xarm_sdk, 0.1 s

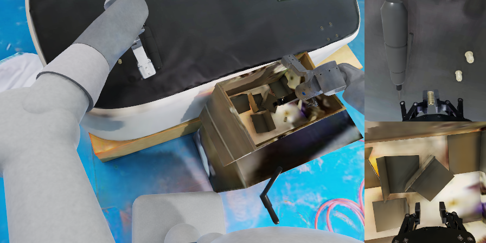R 487 -361 752, 15 -5 -99, 25 -96 9, 33. L 688 222 863, 54 0 -84, -40 88 -25, 11. Camera 154 193 1486, 33 -19 -92, -8 -98 17
right.set_servo_cartesian([486.7, -361.1, 752.2, 175.1, -7.6, 15.3])
right.set_gripper_position(396)
left.set_servo_cartesian([687.7, 221.8, 862.5, -163.5, 28.3, -147.7])
left.set_gripper_position(127)

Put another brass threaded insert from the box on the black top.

right.set_servo_cartesian([484.0, -369.7, 753.4, 174.8, -5.9, 21.3])
right.set_gripper_position(406)
left.set_servo_cartesian([694.6, 234.8, 858.5, -169.8, 33.6, -156.3])
left.set_gripper_position(0)
